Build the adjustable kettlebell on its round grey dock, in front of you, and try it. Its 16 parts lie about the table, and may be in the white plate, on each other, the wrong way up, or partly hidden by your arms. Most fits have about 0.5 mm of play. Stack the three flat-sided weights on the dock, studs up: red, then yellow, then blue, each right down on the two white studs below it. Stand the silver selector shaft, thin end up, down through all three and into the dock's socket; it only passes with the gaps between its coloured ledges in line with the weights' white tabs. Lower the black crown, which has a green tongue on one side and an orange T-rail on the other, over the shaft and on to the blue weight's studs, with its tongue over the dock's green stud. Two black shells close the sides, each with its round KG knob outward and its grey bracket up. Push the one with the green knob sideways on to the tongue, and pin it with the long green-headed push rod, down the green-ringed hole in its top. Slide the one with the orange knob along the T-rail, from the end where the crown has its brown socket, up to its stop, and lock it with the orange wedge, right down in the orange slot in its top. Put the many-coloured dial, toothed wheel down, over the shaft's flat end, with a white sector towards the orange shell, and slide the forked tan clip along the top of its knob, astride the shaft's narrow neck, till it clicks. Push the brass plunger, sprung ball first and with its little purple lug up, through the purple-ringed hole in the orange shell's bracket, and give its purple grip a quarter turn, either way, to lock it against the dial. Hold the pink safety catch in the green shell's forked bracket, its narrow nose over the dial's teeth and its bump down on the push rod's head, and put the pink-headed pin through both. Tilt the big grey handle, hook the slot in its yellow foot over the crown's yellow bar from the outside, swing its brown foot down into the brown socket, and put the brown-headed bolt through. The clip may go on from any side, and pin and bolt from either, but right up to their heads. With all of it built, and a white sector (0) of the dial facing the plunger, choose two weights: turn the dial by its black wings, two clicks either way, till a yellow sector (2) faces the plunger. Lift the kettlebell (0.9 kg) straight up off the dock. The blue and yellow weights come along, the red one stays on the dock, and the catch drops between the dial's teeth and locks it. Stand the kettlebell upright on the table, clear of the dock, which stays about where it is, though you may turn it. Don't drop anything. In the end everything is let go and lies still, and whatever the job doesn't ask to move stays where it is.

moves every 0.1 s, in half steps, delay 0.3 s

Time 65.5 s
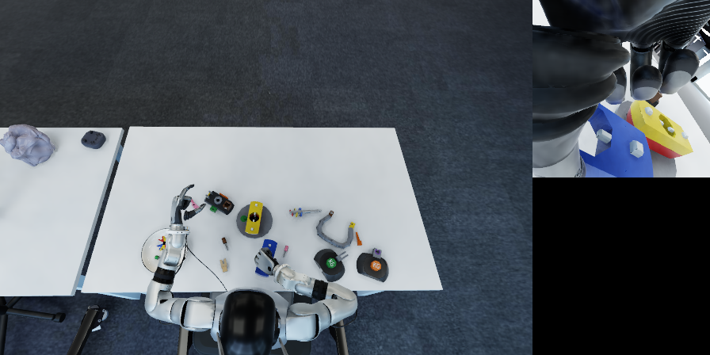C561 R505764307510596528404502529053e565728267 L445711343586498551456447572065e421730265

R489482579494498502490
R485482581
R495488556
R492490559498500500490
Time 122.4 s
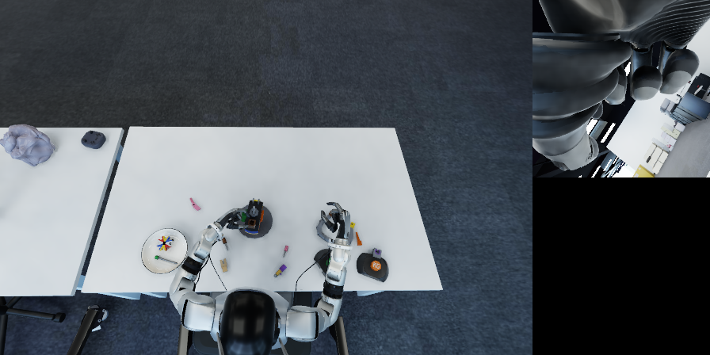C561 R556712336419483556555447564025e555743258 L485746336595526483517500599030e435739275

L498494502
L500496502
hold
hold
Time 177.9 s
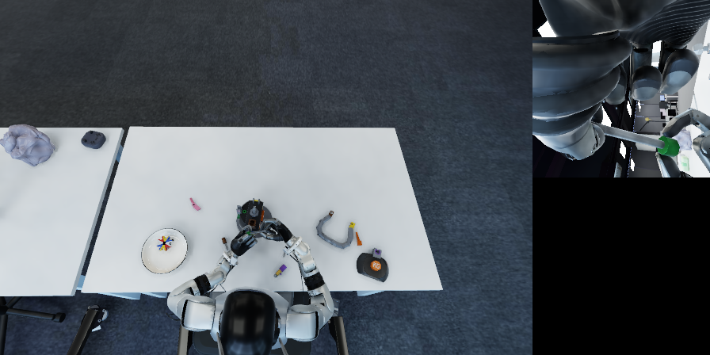C561 R500719319426442467474479594005e552743264 L488733320524404514546524585014e435742268

L502506498
L502506498
L502504498
L502504498
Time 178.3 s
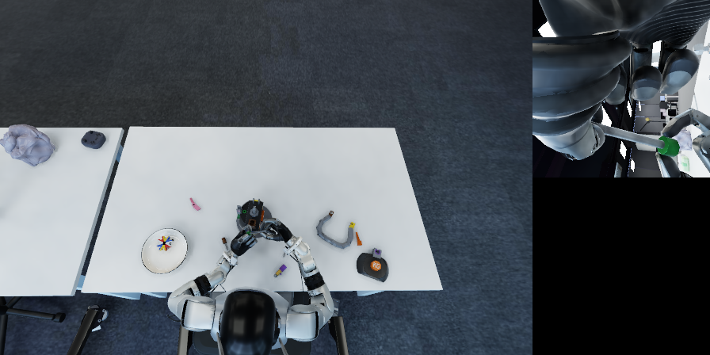C561 R500719319426442467474479594005e552743264 L488733320524404514546524586013e435743267

L502504498
L502504498
hold
hold
R500498500500500500514
R500498500500500500507
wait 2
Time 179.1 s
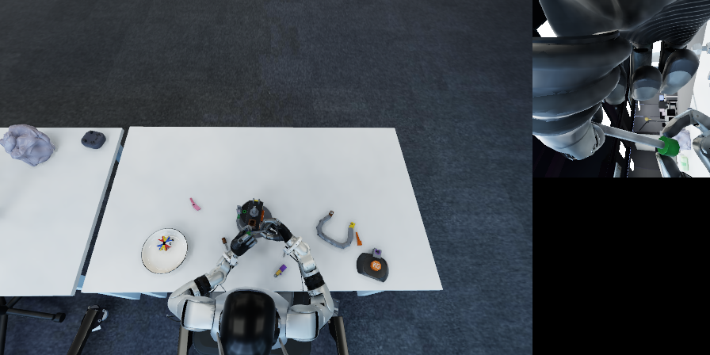C561 R500719319426442467474480594005e552743264 L488733320525404514545524586013e435743267

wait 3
R504502500500500500515
R506506498500500500515
R514508501500500500507
R520510505 L496496502
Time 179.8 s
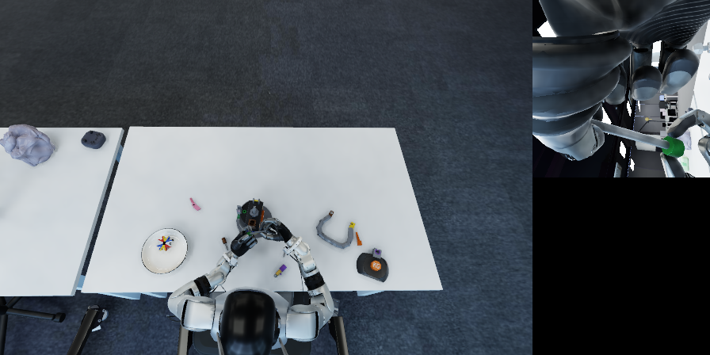C561 R500719319426442467474480594009e552743264 L488734319525404515545525585013e435743267

R527512510 L496496502
R529510512 L496498502
R525508511 L498496502
R520508507
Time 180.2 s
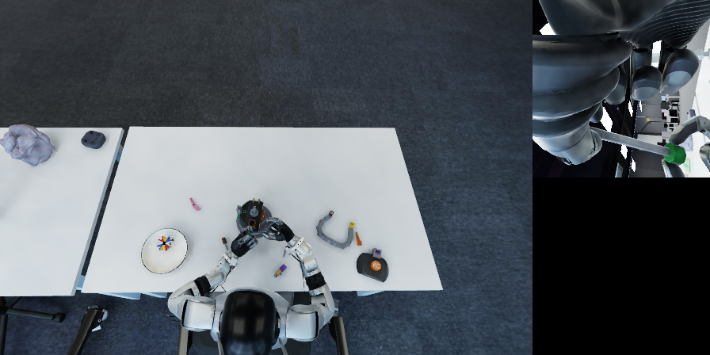C561 R502719319426441467474479594016e552743264 L488734319525404515546526585013e435743267

R518508507
R518506507
R518506507
R516506507
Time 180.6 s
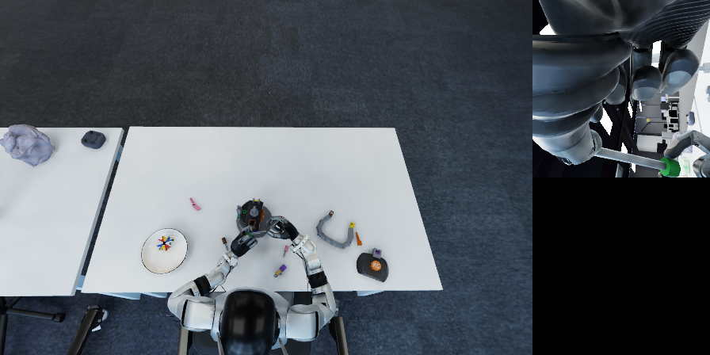C561 R506720321426441467475479594016e553742264 L488734319525404515546525585013e435743267

R514506505
R510506503
R506506502
R504504500
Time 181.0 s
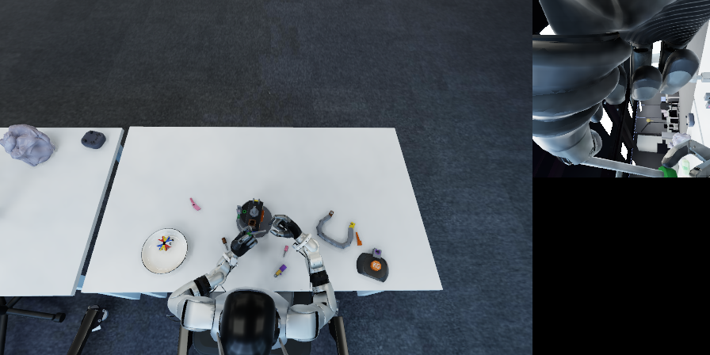C561 R509720322426441467475479594016e554742265 L488733319525404515546525585013e435743267

R502504500
R502504498
R502504498
R502504500
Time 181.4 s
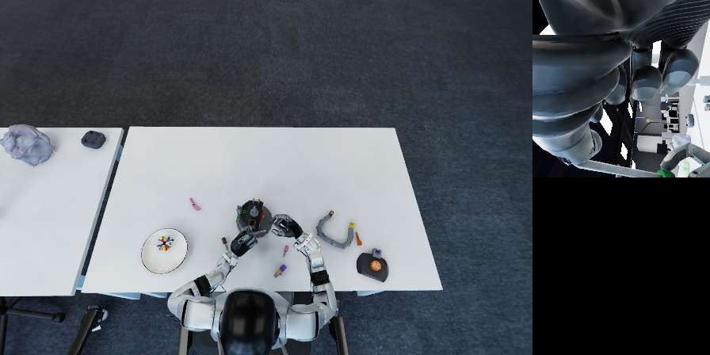C561 R510721322426441467475479594016e554741265 L488733319525404515546525585013e435743267

hold
hold
hold
hold
R516496507500512494500
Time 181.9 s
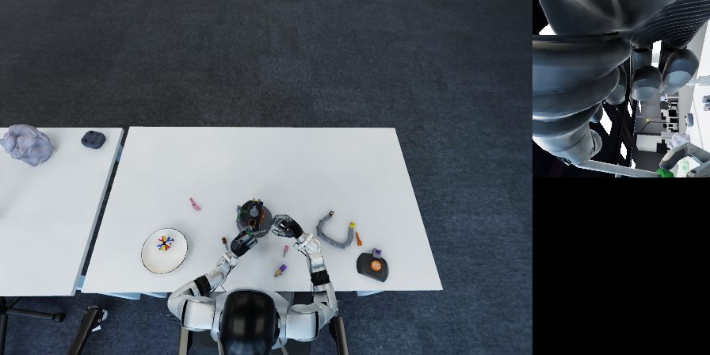C561 R510721322426441467474479594016e554741265 L488733319525404515546525585013e435743267

R535490514501522488500
R559482522503540480500 L500494500507502510491
R574478530505552476500 L502486500515502521491
R584476533506562474500 L504480498529504540491
R586476535508564471500 L508476496537504552491
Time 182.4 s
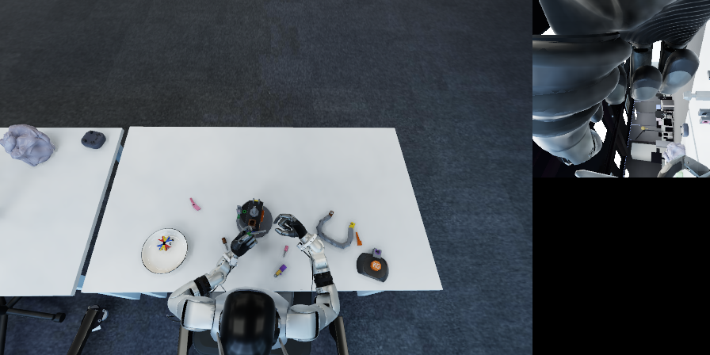C561 R515720324421445474482481596016e557740263 L488733319526404515545525585013e435742268

R586478531510566471500 L510478497542506564491
R588480529514568469500 L512480499542506568491
R586482527518566469500 L510486503542508572491e465444524
R588480527522566467500 L508490507542508572491
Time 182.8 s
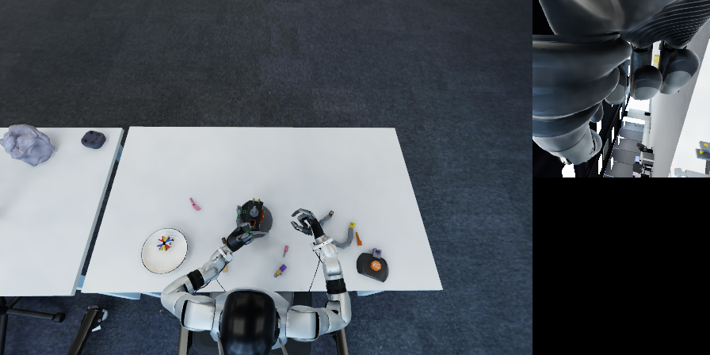C561 R530717329409460504514479597016e563735257 L488729320548413498541521589013e430737271

R582482523522560469500 L505496516543508574491
R575484519522554469500 L503498522543506574491
R561486514520542473500 L500504528541506574491
R553488511519534477500 L496508534541506574491
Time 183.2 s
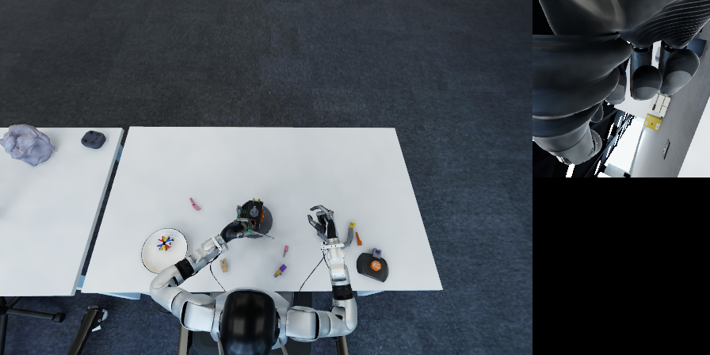C561 R545715334410474536544465583016e566733253 L489726321579444475539514591013e424726276

R532492506511520485500 L491510543539506576491
R518494503505510492500 L485514551539504576491
R508494500504504496500 L480510561539500576491
R506494500504504496500 L474508568537498576491
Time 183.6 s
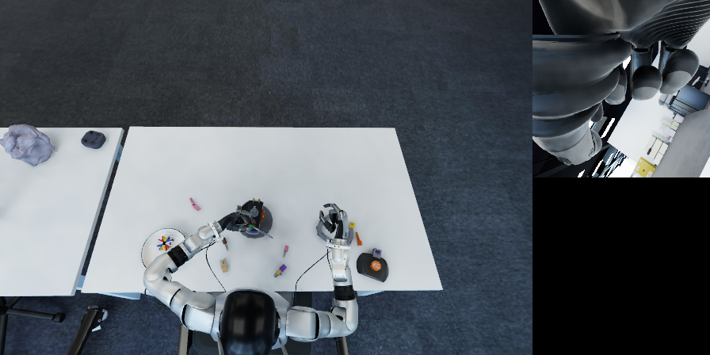C561 R554713336418482554555450567016e566733253 L491723325591491459541506591013e422715283

R506494500 L470502574537498576491
R506496500 L465500580537496578491
R504496500 L463496580535494574491
L459494577532492568491
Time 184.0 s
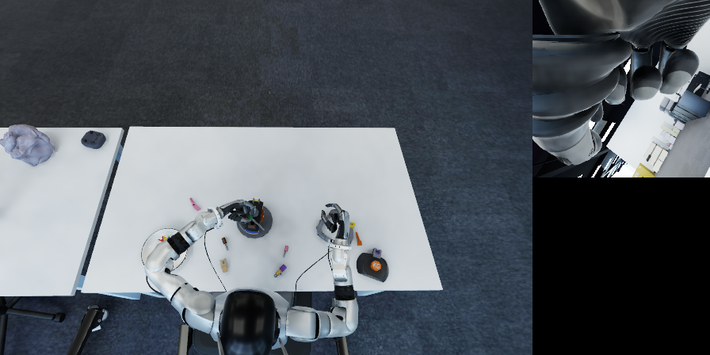C561 R555712336419483556556448565016e566733253 L490723333581542458545503589013e426706289

L462510564523490551491
L467524554516490537491
L478538535509492519491
L485538523509494509491
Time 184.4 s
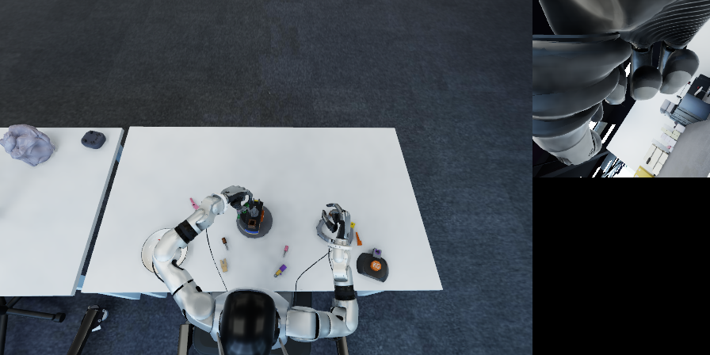C561 R556712336419483557556447564016e566732253 L487723344554578469545504589013e432699295

L489522515506494502491
L493506512506496500491
L495494512
L495492510
